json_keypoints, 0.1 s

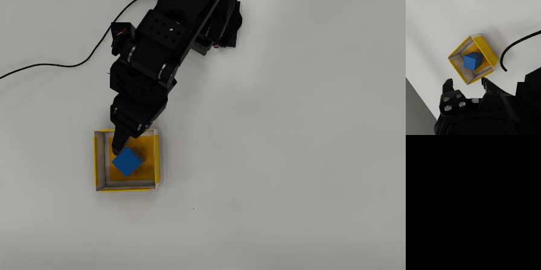R 187 -84 134, 42 -18 -89, -75 48 -45, 45. Camera 192 4 627, -2 1 -100, -10 99 1
{"arm": {"points": [136.7, -62.3, 240.7, 211.5, -99.4, 148.6, 162.9, -68.2, 119.3]}}

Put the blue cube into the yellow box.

{"done": true}
